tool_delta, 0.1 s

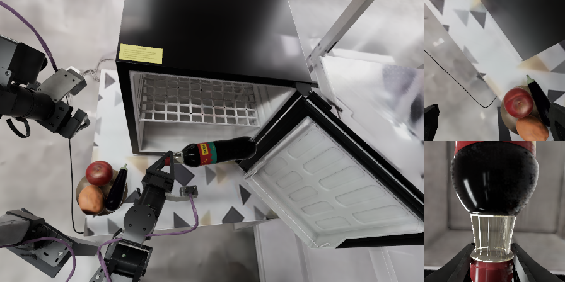R 18 573 223, 28 -1 96, 4 100 0, 30. L -230 560 316, 25 88 41, 86 -1 -51, 90. Camera 871, 20 88 44, 98 -22 0

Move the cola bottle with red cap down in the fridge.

R494556506497501503470 L500500500
